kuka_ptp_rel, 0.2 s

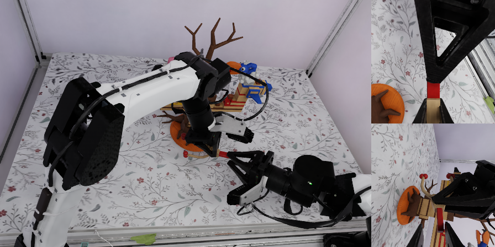R joints 73 86 33 34 22 -82, 195 -28 161, 64 71 -29, 20 21 96, 29. L joints -48 120 109 -71 30 65, 222 17 158, -29 -43 -86, -89 45 7, 14. Camera -122 206 699, 62 -18 -77, -10 -98 15

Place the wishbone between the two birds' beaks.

R: PTP_REL {A1 -0.39, A2 1.25, A3 0.83, A4 0.39, A5 -0.38, A6 -0.14}
R: GRIP(29.5)
L: GRIP(0.5)
